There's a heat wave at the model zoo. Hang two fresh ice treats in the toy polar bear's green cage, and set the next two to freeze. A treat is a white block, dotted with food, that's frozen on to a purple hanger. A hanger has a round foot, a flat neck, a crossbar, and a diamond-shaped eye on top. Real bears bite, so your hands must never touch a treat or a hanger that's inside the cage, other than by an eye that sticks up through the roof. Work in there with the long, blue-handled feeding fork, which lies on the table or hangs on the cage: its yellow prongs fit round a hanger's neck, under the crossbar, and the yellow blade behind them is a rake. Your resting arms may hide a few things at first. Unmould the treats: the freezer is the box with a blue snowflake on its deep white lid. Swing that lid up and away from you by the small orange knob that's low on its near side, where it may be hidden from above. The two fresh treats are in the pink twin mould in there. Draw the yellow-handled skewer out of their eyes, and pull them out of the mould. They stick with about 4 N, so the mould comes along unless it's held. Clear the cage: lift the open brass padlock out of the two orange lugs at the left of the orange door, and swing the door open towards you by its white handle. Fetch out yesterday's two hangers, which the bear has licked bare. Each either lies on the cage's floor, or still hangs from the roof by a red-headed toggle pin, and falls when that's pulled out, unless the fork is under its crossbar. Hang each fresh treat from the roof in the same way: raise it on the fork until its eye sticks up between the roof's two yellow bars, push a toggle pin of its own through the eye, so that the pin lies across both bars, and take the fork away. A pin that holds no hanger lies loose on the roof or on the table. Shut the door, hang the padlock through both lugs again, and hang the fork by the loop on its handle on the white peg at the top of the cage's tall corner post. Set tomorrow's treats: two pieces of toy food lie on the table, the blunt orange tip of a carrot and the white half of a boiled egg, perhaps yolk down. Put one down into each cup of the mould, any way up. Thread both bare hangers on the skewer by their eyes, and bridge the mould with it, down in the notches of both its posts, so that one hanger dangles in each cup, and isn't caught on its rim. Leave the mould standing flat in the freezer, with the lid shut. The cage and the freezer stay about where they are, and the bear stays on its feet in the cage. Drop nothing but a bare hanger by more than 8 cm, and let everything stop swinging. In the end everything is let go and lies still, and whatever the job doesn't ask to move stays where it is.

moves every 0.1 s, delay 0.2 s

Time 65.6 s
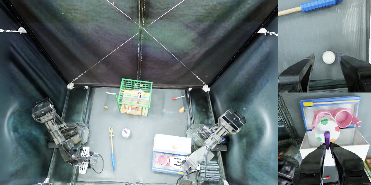C564 R563751259499600500401499515004 L429791264537593498498499400040

L487507496502500505500
L489508497502500504500
L491508497502500503500
L491508497502500503500
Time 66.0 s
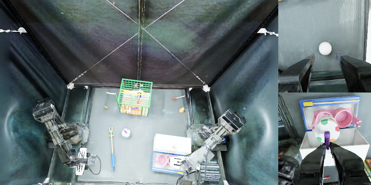C564 R563751259499600500401499515004 L424791262531595498498498400040

L491508497503500504500
L491507497503500504500
L494507498502500502500
L497508499
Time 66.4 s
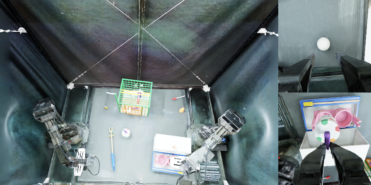C564 R563751259499600500401499515004 L421791261529596497499498400040

L499508500
L499508500503500501500
L499508501503500501500
L499508500503500501500
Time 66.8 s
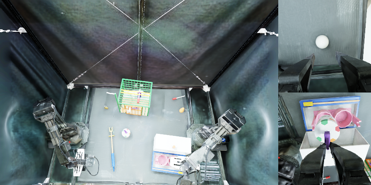C564 R563751259499600500401499515004 L420791261528596497499497400040

L500506500
L500504500
L500502500
hold
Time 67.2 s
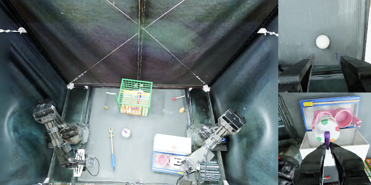C564 R563751259499600500401499515004 L420792261527596499499499400040

hold
hold
hold
R488502493500497500497 L501500500500500500518
R475505487500493500497 L501500500500500500518
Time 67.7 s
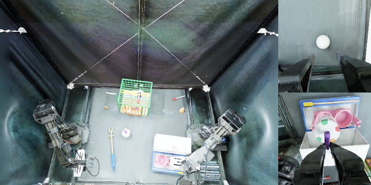C564 R563751259499600500401499515004 L420793261527596499499500400040

R465507482500491501497 L501500500500500500510
R473505487500494501497
R473504486500495500497 L501508502
R469505484500493500497 L502516503
